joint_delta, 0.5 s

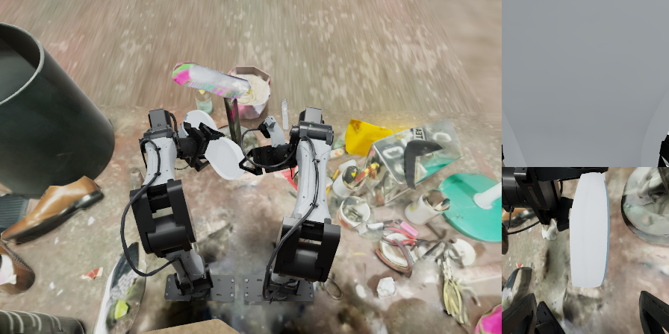R joints -9 86 79 -76 -49 -32, 292 -33 232, 19 73 -65, 50 -64 -58, 81. L joints 16 98 73 -44 52 -38, 387 83 159, 42 -70 -57, 47 -37 80, 86. Camera -109 -18 916, 49 -1 -87, 1 -100 2

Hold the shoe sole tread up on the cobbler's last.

R535492458571505552499 L503496506502507501459
